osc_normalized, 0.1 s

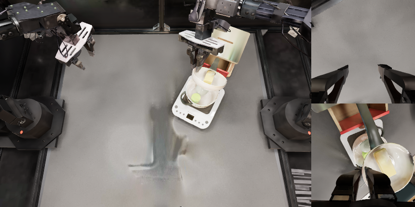R 147 -115 155, -49 0 -87, -64 -68 36, 5. L 189 260 140, 0 -1 -100, 91 -42 0, 51. Camera -202 1 766, 35 3 -94, 1 -100 -3

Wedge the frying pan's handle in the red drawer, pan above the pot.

[0.015, -0.004, -0.018, -0.013, -0.024, -0.003, 1.00, 0.000, 0.000, 0.000, 0.000, 0.000, 0.000, -0.99]
